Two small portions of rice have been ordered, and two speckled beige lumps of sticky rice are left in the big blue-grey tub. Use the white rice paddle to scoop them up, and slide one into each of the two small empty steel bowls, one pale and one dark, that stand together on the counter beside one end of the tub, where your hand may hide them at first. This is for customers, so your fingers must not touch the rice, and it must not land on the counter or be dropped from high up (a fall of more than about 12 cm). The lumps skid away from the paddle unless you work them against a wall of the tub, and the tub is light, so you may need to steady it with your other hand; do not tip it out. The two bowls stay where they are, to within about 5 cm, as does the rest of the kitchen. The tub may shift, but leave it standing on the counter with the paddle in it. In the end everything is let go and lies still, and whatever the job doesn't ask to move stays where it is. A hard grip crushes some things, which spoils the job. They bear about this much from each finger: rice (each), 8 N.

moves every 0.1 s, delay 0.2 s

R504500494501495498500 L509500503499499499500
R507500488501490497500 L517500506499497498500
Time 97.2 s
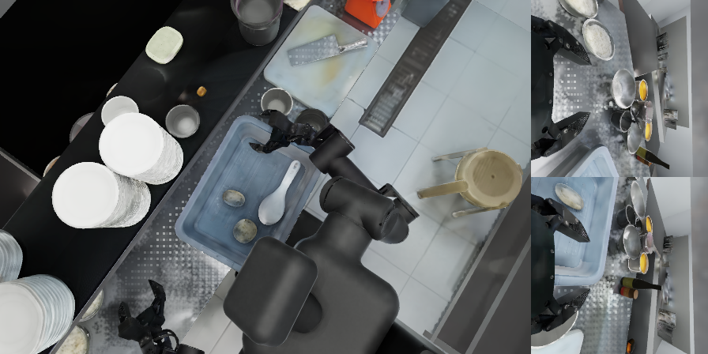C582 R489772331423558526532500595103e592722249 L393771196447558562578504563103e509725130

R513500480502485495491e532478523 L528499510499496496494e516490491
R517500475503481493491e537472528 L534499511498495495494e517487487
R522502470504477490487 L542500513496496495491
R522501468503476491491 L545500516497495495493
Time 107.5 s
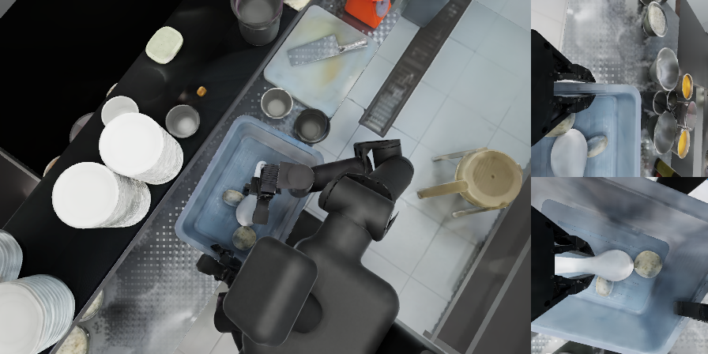C582 R491794272477597490404479519045e590716286 L454785222450582528549500587030e509721125

R497512476488502500490
R498509472488501500490
R498503473491499501490 L502500502
R499499476494497501490 L504500504
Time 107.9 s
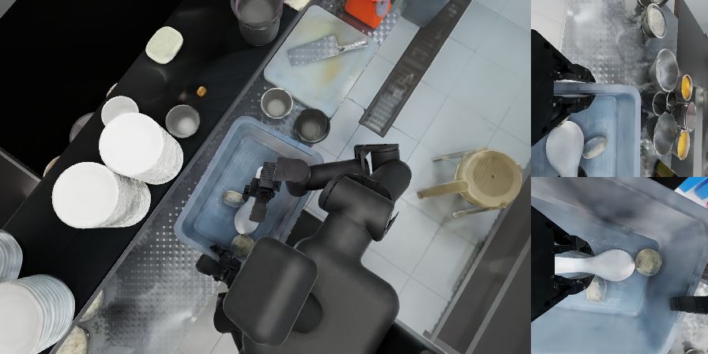C582 R490800268476595478405483527045e589717284 L453785221449582527548502588030e509721125

R499497476494497501490 L505500504
R500497477494497501490 L505500505
R500497477495497501490 L505500505
R500497477495497501490 L505500505
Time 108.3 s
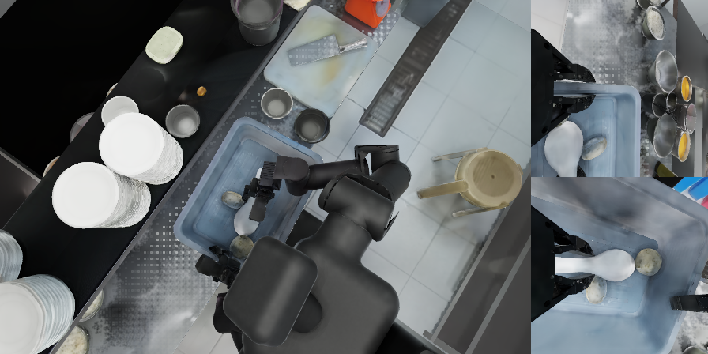C582 R490800267476594477405483528045e589718284 L453785221448581527548502588030e509721125

R500497477495497500490 L505500505
R500497477495497500490 L505500505
R501497484495497501490 L505500505
R503497490495497501490 L505500505
R505497495495498500490 L505500505
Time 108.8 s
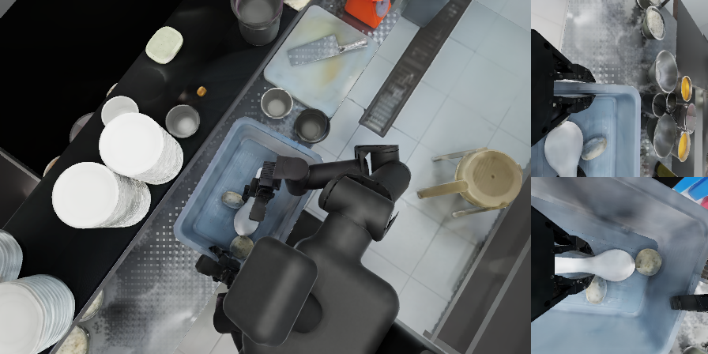C582 R490800267476594477405483527045e589717284 L453785221448581526548502588030e509721125

R505498500497498500490 L505500505
R502498500 L505500505
R500499497 L504500504
R500499495 L503500503
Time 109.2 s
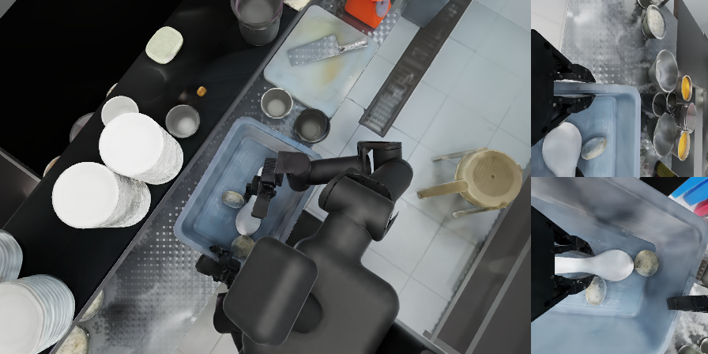C582 R492800268476593473405483526045e590716286 L453785222449582527549501587030e509721125

R499499495 L503500502
R499498495 L503500502
R499498495 L502500502
R499499496 L502500502
R499499496 L502500502
R500499496 L502500502
R500499496 L502500502
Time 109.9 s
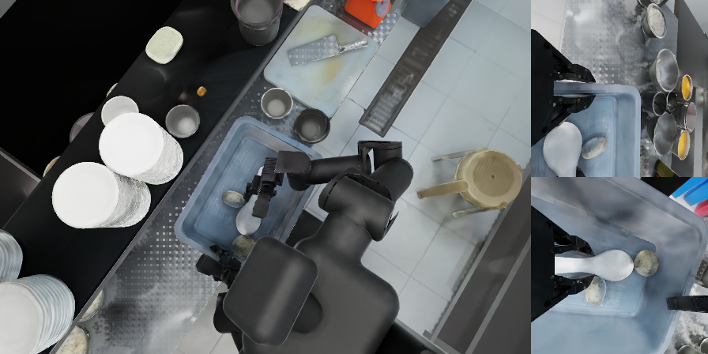C582 R492800268476593473405483526045e590716286 L453785222449582527549501587030e509721125

R493494499501502500490 L502500502
R486490502503504500490 L502500502
R478488500505506501490 L502500502
R477488496507506501490 L502500502
R478491488506506501490
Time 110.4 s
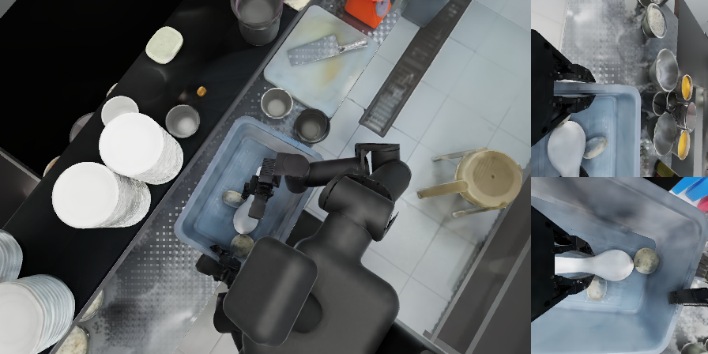C582 R488797269476595479406483530045e587719283 L454785222450582528549501587030e509721125

R479495483506506500490
R482497482505505500490
R484498482503504501490
R492500490
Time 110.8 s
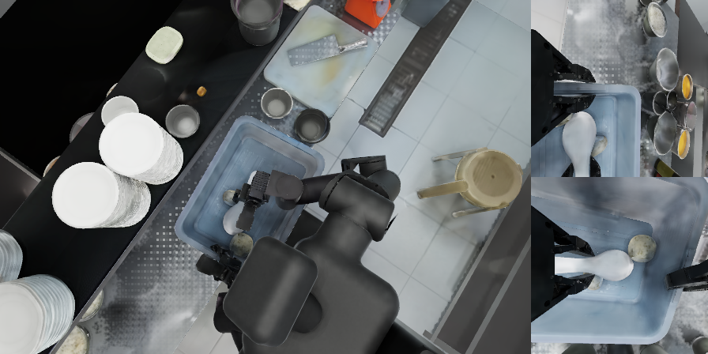C582 R480794264474596491409479536045e582725276 L454785222450582528549500587030e509721125

R498501495
hold
hold
R506502500500499499490
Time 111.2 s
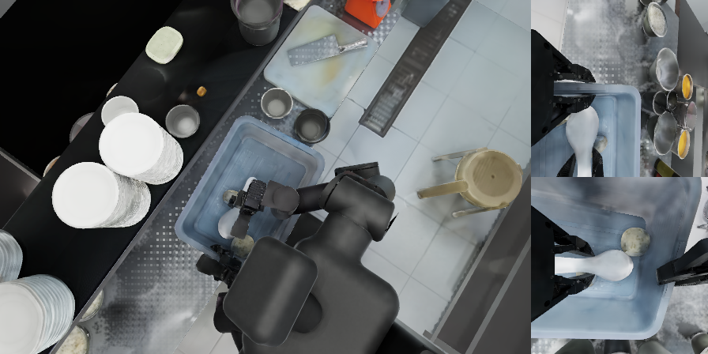C582 R478794261473596492410478537045e580727273 L454785222450582528549500587030e509721125

R512504499499498499490
R517506499497496500490
R519507500496495500490
R519508503496495500490
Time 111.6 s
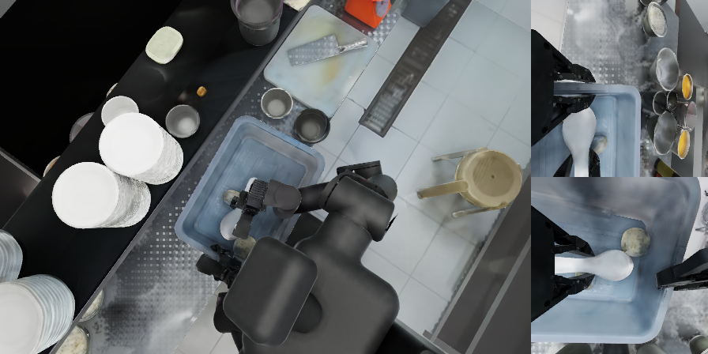C582 R481796260474596488408479535045e582725274 L454785222450582528549500587030e509721125

R518508503496494500490
R516508504496494500490
R513508505496495500490
R508505506
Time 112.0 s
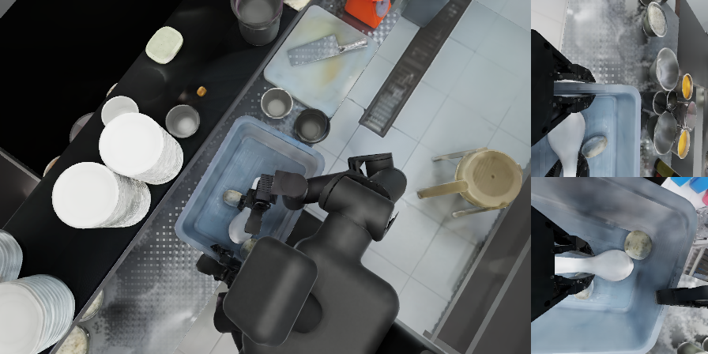C582 R487798259474594478406481528045e587721279 L454785222450582528549500587030e509721125

R504502505
R501501503
R501501503
R501501503
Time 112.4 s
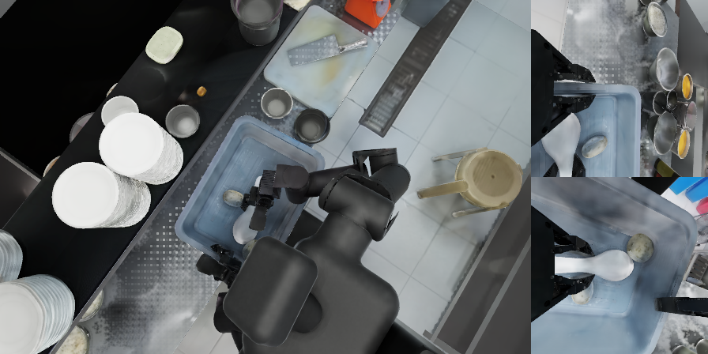C582 R489799259475594476405481526045e589719281 L454785222450582528549500587030e509721125

R501501503
R501501503
R501501503
R501501502
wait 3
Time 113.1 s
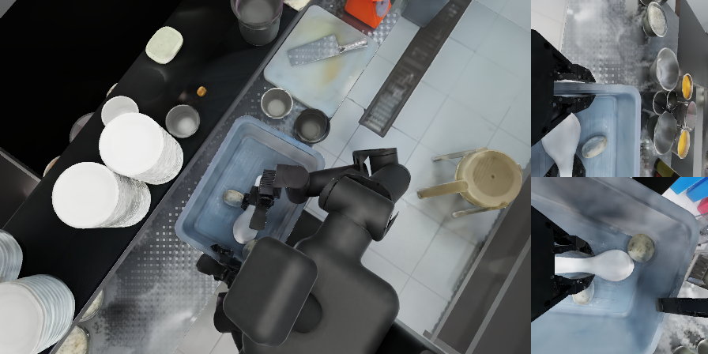C582 R489799260475594476405481526045e589719281 L454785222450582528549500587030e509721125

R498500494502500500490
R496499488503500500490
R496497484
R496497485
R497497483
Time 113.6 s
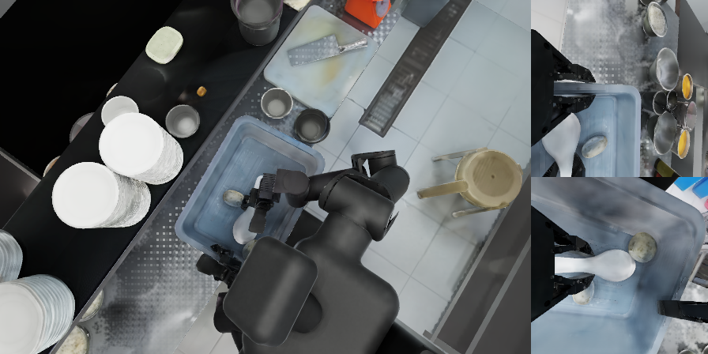C582 R489800259475595481405481526045e588720279 L454785222450582528549500587030e509721125

R497497481497498501490
R499498483497498500490
R500498482497498500490
R501499480497498500490
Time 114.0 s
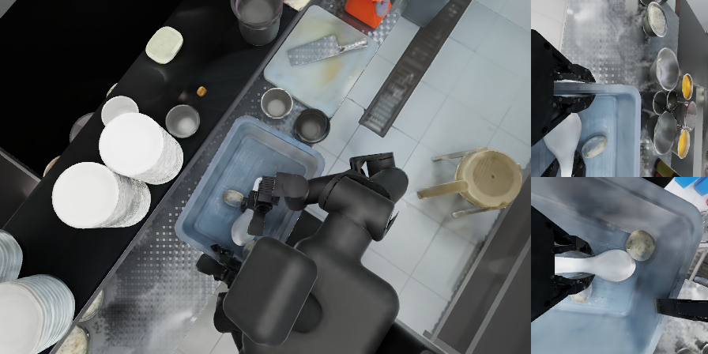C582 R487799258474595481406480526045e588721278 L454785222450582528549500587030e509721125

R502499479497498500490
R503499478497498499490
R504499480497498499490
R504500481496498499490
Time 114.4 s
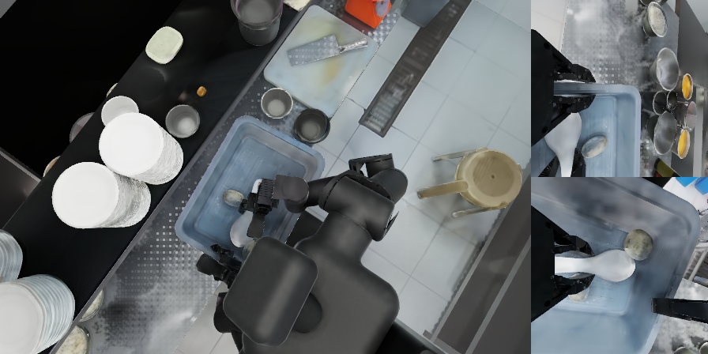C582 R487799256473595482406478526045e588721277 L454785222450582528549500587030e509721125

R504500482496498499490
R504500483496498499490
R502499489
R500498495
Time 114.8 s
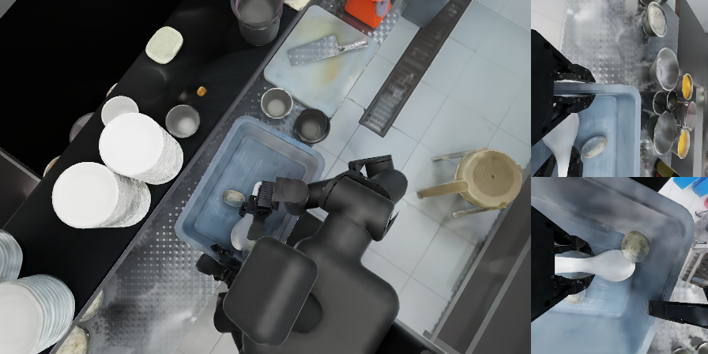C582 R488799252475595479405480525045e588722276 L454785222450582528549500587030e509721125

R499498496
R499499497
R499499498
hold
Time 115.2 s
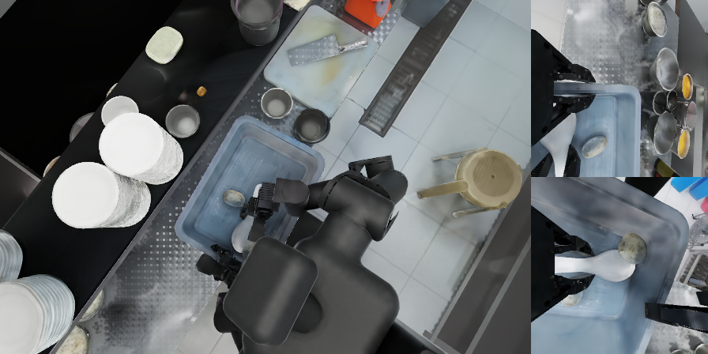C582 R488799251475594478405480525045e588722276 L454785222450582528549500587030e509721125

hold
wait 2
R503504496498496497490
R505507492496493495490
R506509494496493494490
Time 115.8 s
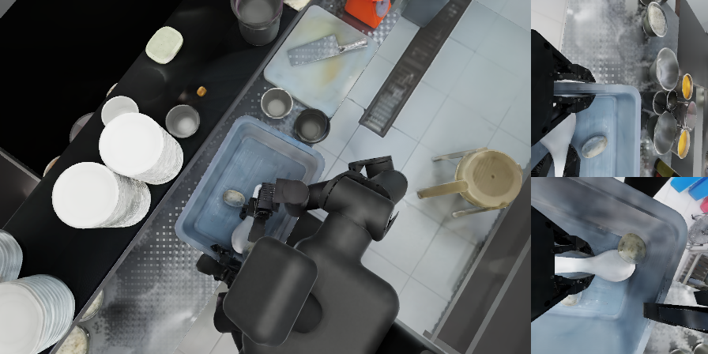C582 R489799249477594476404483523045e587722277 L454785222450582528549500587030e509721125

R508509493494493494490
R511508492492495494490
R513507493491498493490
R508507503490499496490
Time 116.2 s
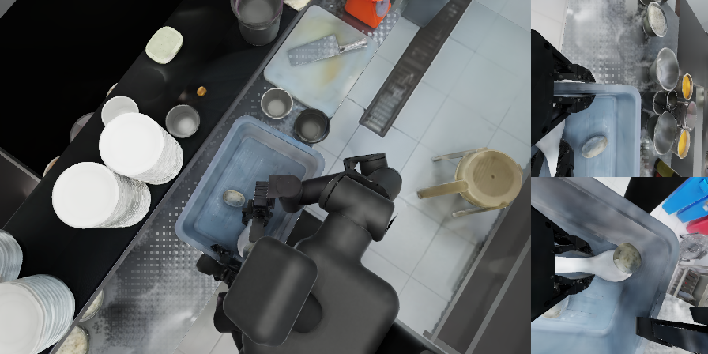C582 R492802244488593464401493514045e583723279 L454785222450582528549500587030e509721125

R502507511490499499490
R497504520492500500490
R494500525493501501490
R493493525493501502490
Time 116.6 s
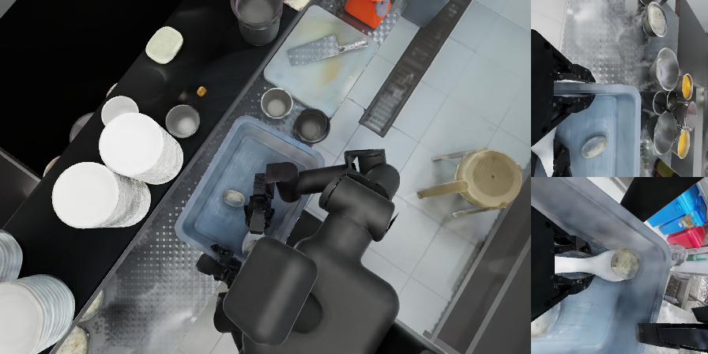C582 R494804245492586449401499513045e581722283 L454785222450582528549500587030e509721125

R494488524494501501490
R494486523494501501490
R493486521494501501490
R496493516
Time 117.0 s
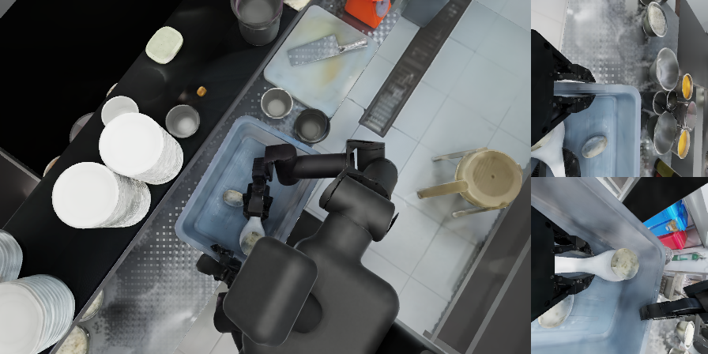C582 R492799252490579439401498514045e579721288 L454785222450582528549500587030e509721125

R498499509
R501500503
R501500503
R500500503
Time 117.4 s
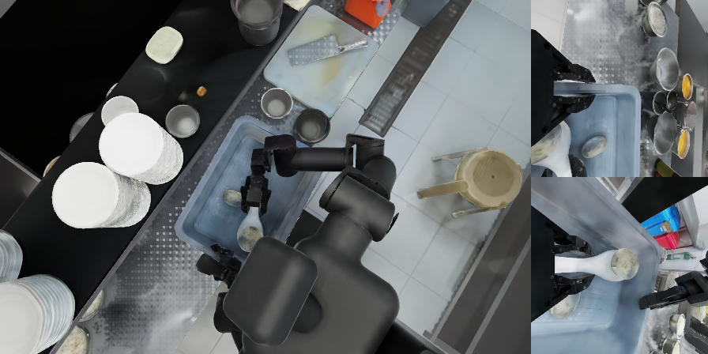C582 R491797255489577437401498514045e578720290 L454785222450582528549500587030e509721125

hold
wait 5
R505493505500502500490
R510485510501503501490
R518475516501505501490
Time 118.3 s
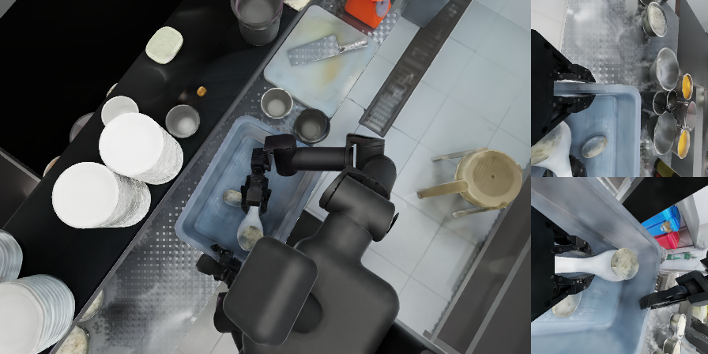C582 R491796257489577438401498516045e581718290 L454785222450582528549500587030e509721125

R523467519501508501490
R529463525502510500490
R534461527502510500490
R540468532502512500490
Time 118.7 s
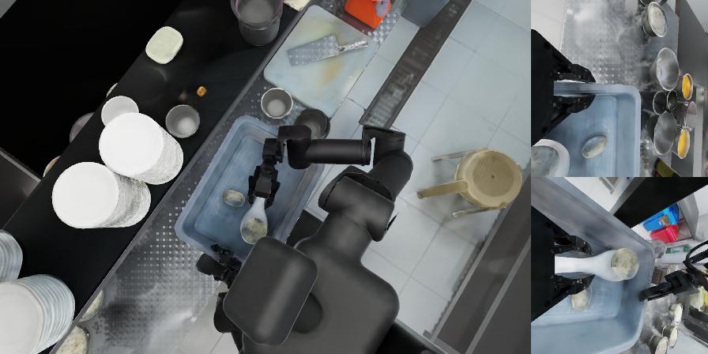C582 R499783265481578441404496526045e594708292 L454785222450582528549500587030e509721125

R544475535501514500490
R549486537501515499490
R549493538501516499490
R549499538500518499490
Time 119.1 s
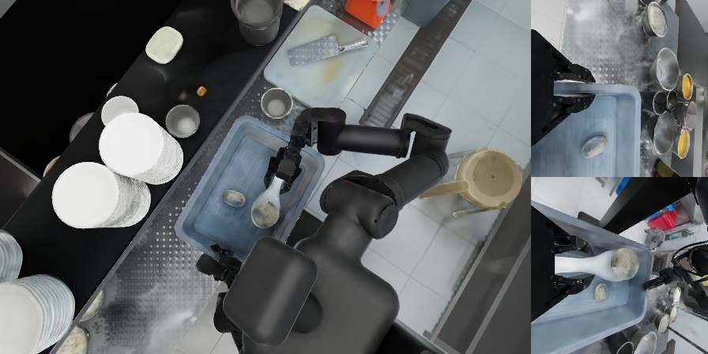C582 R515771280469579447410494544045e610693288 L454785222450582528549500587030e509721125

R548501538500518499490
R547502537500517498490
R546502536500517499490
R545501535500517499490
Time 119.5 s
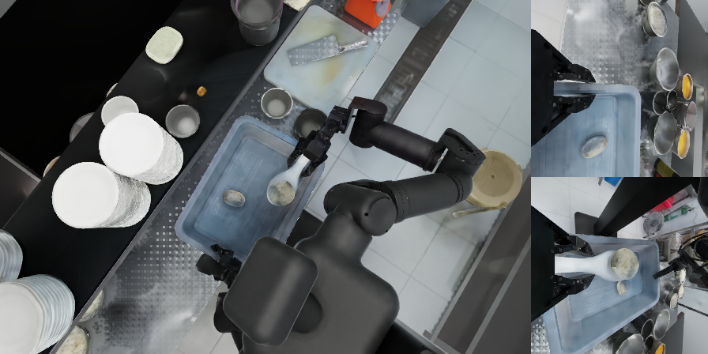C582 R533770296457579456424494564045e619686274 L454785222450582528549500587030e509721125

R544502535500517499490
R542501534500517500490
R542501533500517499490
R540501532500517499490
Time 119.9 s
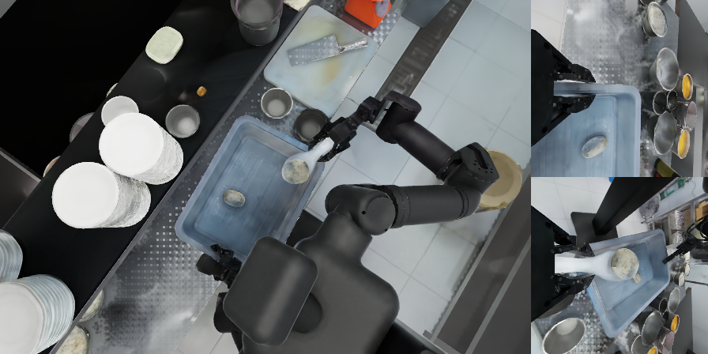C582 R550770310447579467442494581045e622684267 L454785222450582528549500587030e509721125

R539501531500517500490
R538502530500517500490
R536502531500517499490
R533506530501516498490
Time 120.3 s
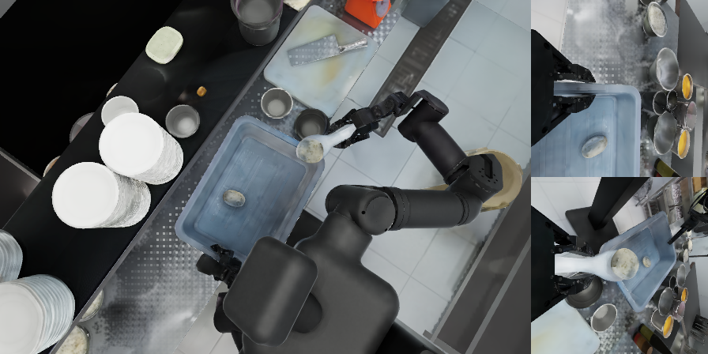C582 R566771323441579481463495593045e622685264 L454785222450582528549500587030e509721125

R532511530501516498490
R528520526501515497490
R524527524501514496490
R517529518500510495490
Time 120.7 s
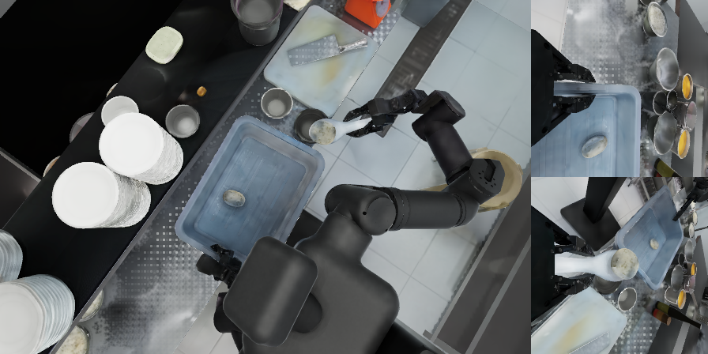C582 R580775335442581495485495599045e621687264 L454785222450582528549500587030e509721125

R513529515500508495490
R509522511500506497490
R506517507500504498490
R503509504
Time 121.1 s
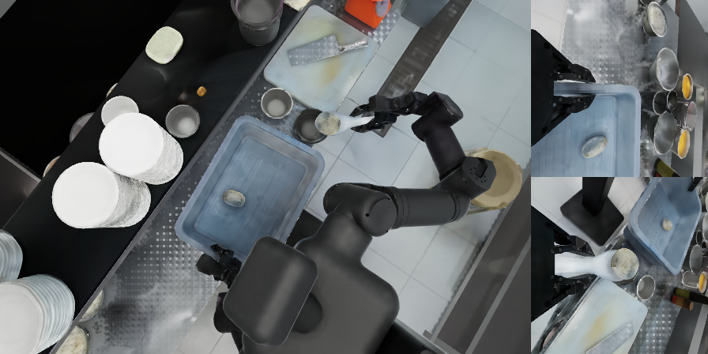C582 R586786342447584503498496600045e619691266 L454785222450582528549500587030e509721125

R500503501
hold
hold
hold
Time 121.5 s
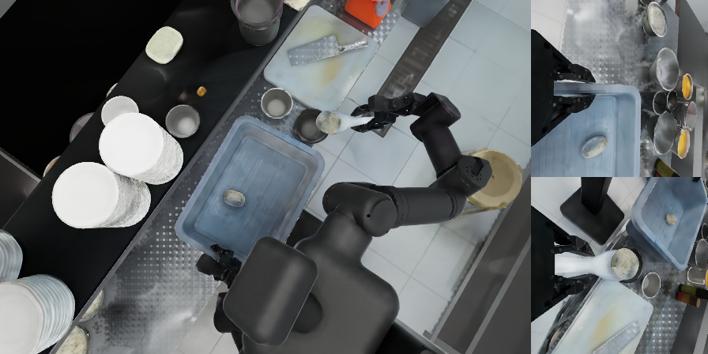C582 R587788343447585504499495600045e619691267 L454785222450582528549500587030e509721125

R500499500500500495490
R500497501500500491490
R500492500500499489490
R501492500500499487490
R498491500501499487490
R497491500501499487490
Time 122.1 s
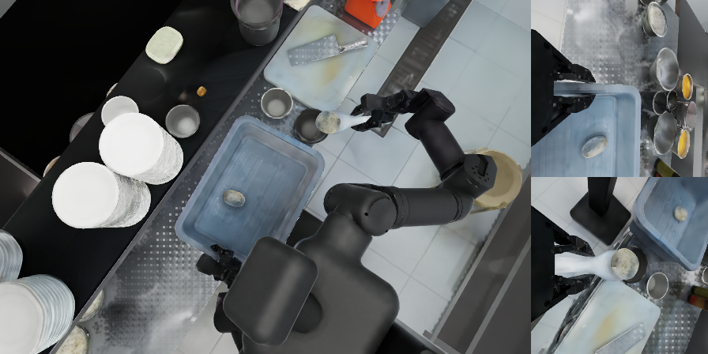C582 R587787343462592503499496600045e621687266 L454785222450582528549500587030e509721125

R496492500500499487490
R495492501500499487490
R494493500500499487490
R493494499500499487490
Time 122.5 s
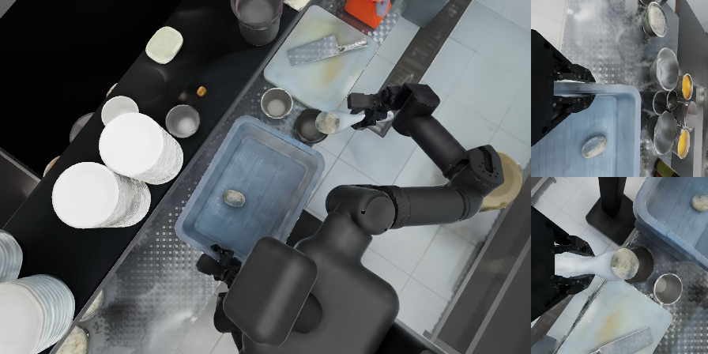C582 R586784344481598504499496600045e622682269 L454785222450582528549500587030e509721125

R493496498499498489490
R494497498499498491490
R498498499500499495490
R499500498
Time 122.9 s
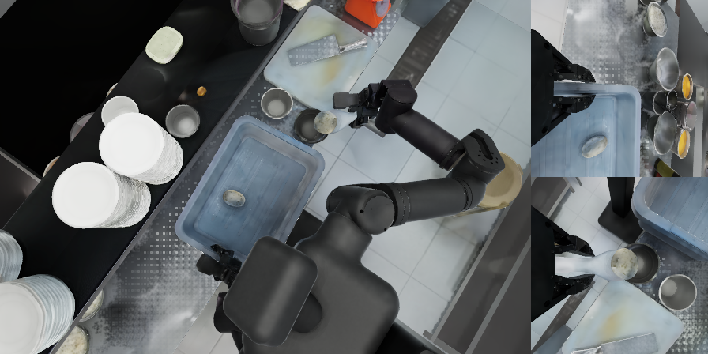C582 R584782344497600503497496600045e622679274 L454785222450582528549500587030e509721125

R502501498
R502500498
R502500499
R502500499
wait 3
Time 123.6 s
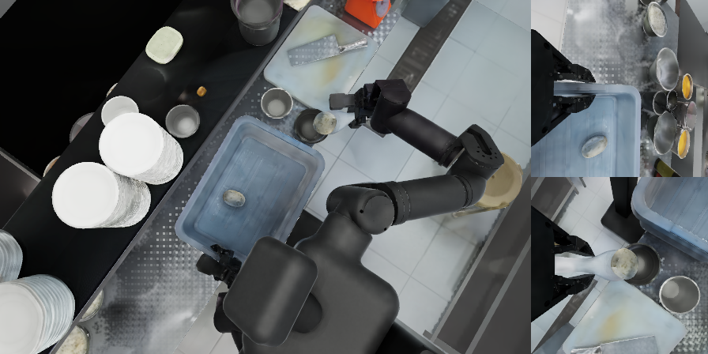C582 R584782344498600503497497600045e622679275 L454785222450582528549500587030e509721125

hold
R497495500500500496490
R494491500500501491490
R488489500499499489490
R487488499499498488490
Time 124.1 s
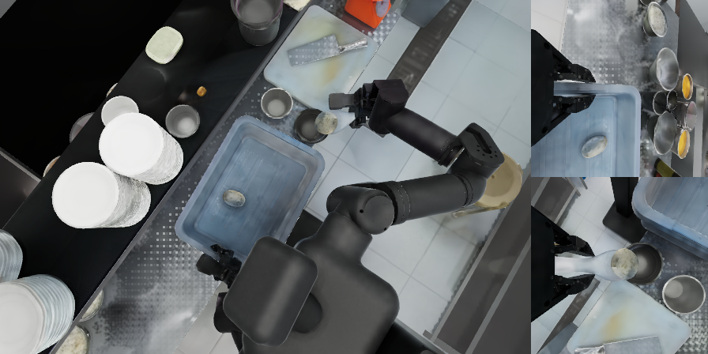C582 R584780344505600504499496600045e621678279 L454785222450582528549500587030e509721125

R488490499500499489490
R489492499499499491490
R493496499499499495490
R495499501
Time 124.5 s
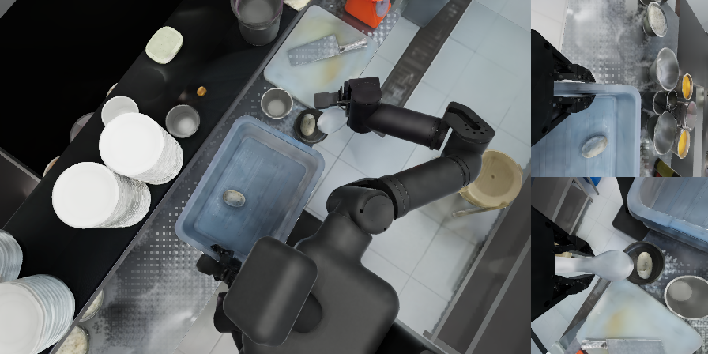C582 R581775344521598502498498600045e617675289 L454785222450582528549500587030e509721125

hold
hold
hold
hold
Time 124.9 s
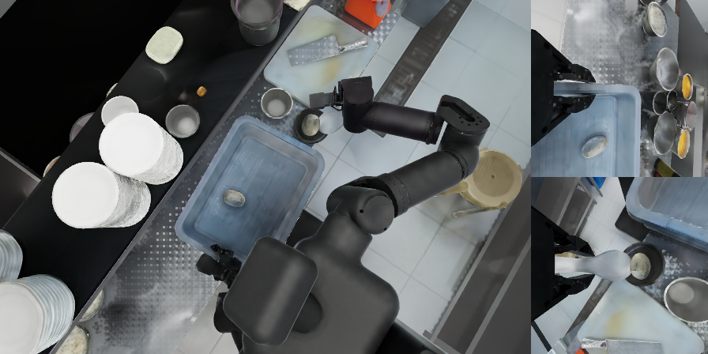C582 R580775344522597502497498600045e616675292 L454785222450582528549500587030e509721125

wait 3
R507493500
R514485500
R521480499
R524478499
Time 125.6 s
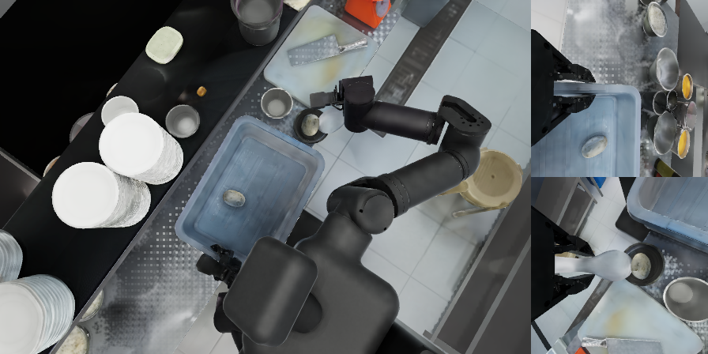C582 R581772344522598502497498600045e617673290 L454785222450582528549500587030e509721125

R516472495500499501490
R507466491500497502490
R489465485499494503490
R476466480499493503490
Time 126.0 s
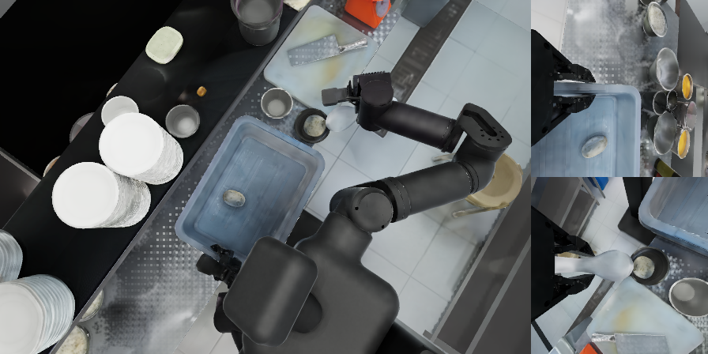C582 R587761342520598502495499600045e622668283 L454785222450582528549500587030e509721125

R465476476499491504490
R462486473499490505490
R459495471498490506490
R458501470498490506490
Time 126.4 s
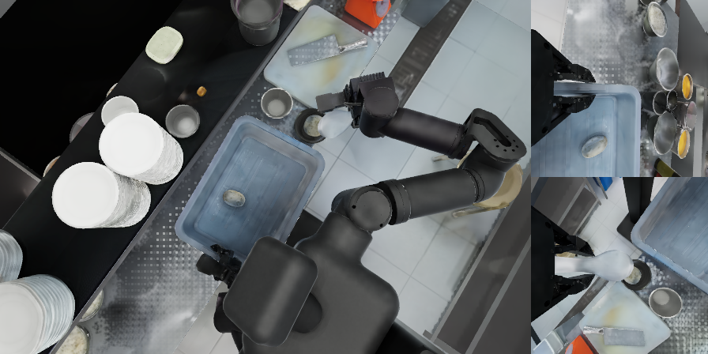C582 R573751333514599503482500598045e623666279 L454785222450582528549500587030e509721125

R455504470498489506490
R454505470498489505490
R454505470498489505490
R453505470498489506490
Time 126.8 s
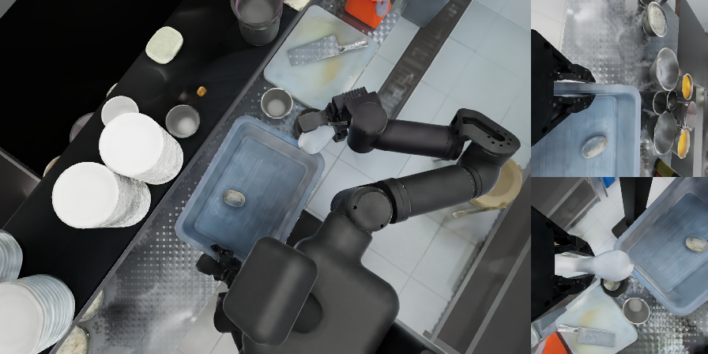C582 R556752321505600502469500595045e621668284 L454785222450582528549500587030e509721125

R453509469498489506490
R452513470498489506490
R453520470498489506490
R454526472498489506490
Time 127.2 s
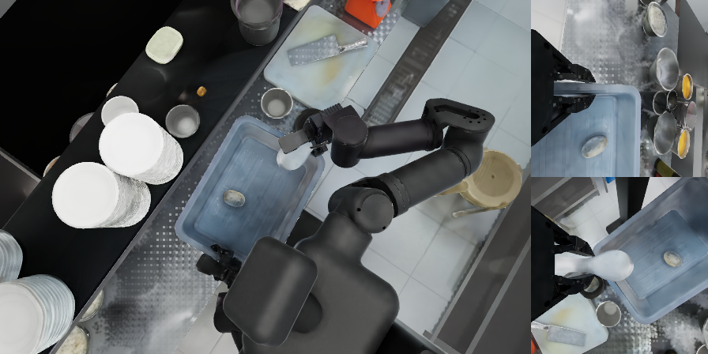C582 R537757309497600499455499589045e612673297 L454785222450582528549500587030e509721125

R457532473498490505490
R459536478499491504490
R464533483499492504490
R466531485500493504490
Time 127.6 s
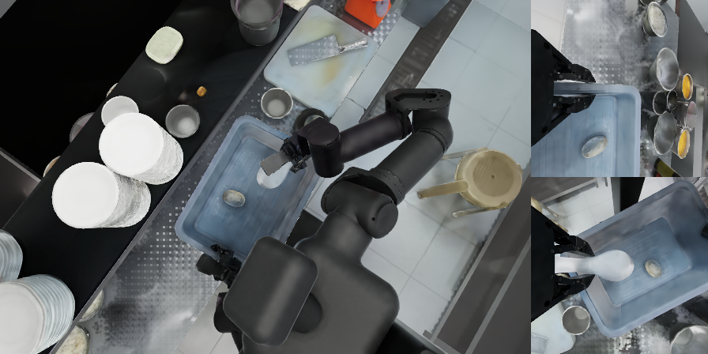C582 R520770297491599496444498583045e599682309 L454785222450582528549500587030e509721125

R474523487499495503490
R481516489499497502490
R490508495
R497503496
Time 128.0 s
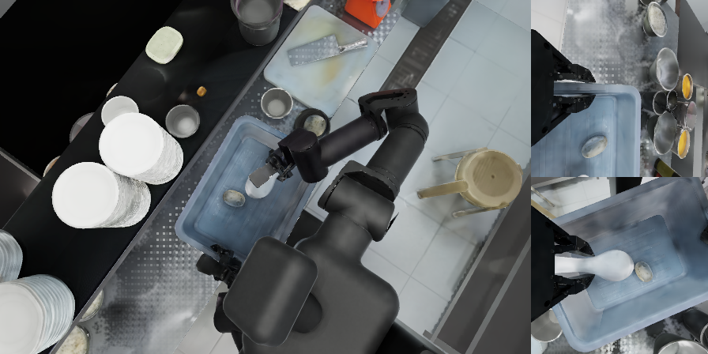C582 R510780293487599495438496578045e590690312 L454785222450582528549500587030e509721125

hold
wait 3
R496508501499495501490
R494517504499490501490
R495527510500487500490
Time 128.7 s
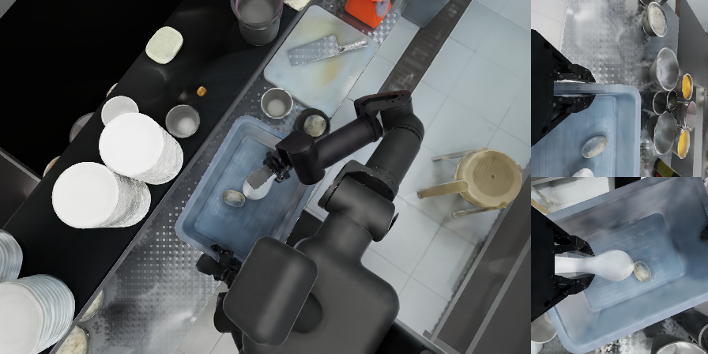C582 R508782292486599493435496576045e588692312 L454785222450582528549500587030e509721125

R492532510500484500490
R487525509500488499490
R480516505500493499490
R471507503500496501490
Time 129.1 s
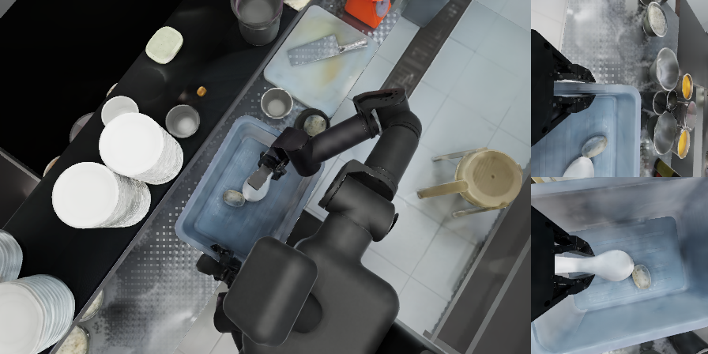C582 R504793295488599490421497562045e585693313 L454785222450582528549500587030e509721125

R468502502
R466499503
R465498503
R466499500499501500490
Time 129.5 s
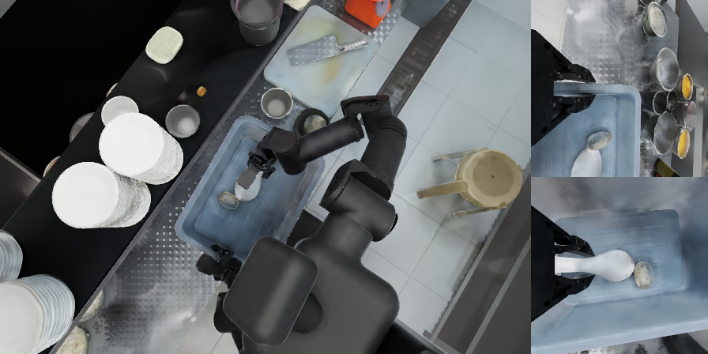C582 R493795297488599490419497559044e577701312 L454785222450582528549500587030e509721125

R467500496
R474502485496501500490
R482504476493502500490
R486505472492503499490
